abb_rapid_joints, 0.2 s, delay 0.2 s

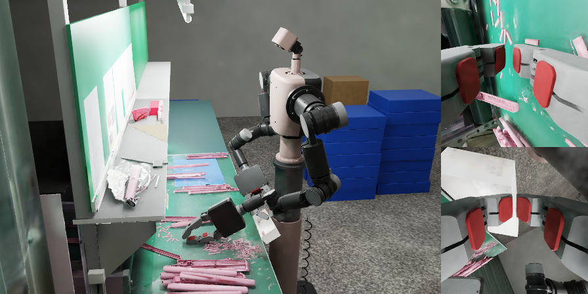R joints -97 106 -143 85 30 -72 -32, 108 88 15, -33 69 -65, -87 4 48, 9. L joints -73 -86 143 -71 89 47 -13, 511 237 19, 86 -6 -50, -49 13 -86, 22. Camera 533 1834 1027, -10 -93 -34, -99 11 0
T_ROB_R: MoveAbsJ [-97.3,105.7,-142.7,84.6,30.5,-72.0,-32.4], vmax, fine, tool0;
T_ROB_R: g_MoveTo 9.1;
T_ROB_L: MoveAbsJ [-73.2,-85.8,142.9,-71.4,89.1,46.7,-12.9], vmax, fine, tool0;
T_ROB_L: g_MoveTo 22.2;

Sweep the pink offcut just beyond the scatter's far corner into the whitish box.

T_ROB_R: g_MoveTo 8.8;
T_ROB_L: MoveAbsJ [-73.4,-84.4,142.9,-72.7,87.7,45.0,-11.9], vmax, fine, tool0;
T_ROB_L: g_MoveTo 22.5;
